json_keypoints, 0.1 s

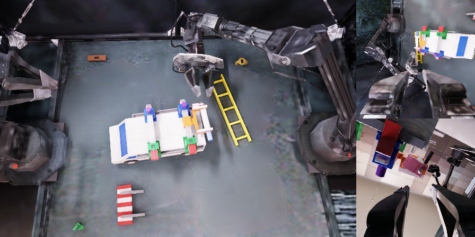R 123 -60 158, -98 -4 -22, 13 -90 -42, 28. L 6 233 439, 0 -72 -69, -13 68 -72, 22. Camera -188 29 822, 34 -2 -94, -3 -100 1
{"right": {"points": [239.7, -54.5, 184.1, 119.5, -38.3, 168.2, 125.8, -81.1, 148.2]}, "left": {"points": [5.8, 319.5, 521.7, 3.2, 246.9, 423.9, 8.7, 218.2, 454.1]}}

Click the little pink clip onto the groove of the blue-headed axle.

{"right": {"points": [253.1, -57.1, 186.1, 133.1, -39.5, 170.5, 138.9, -82.5, 150.5]}, "left": {"points": [5.7, 319.8, 521.7, 3.2, 246.9, 424.1, 8.7, 218.4, 454.3]}}
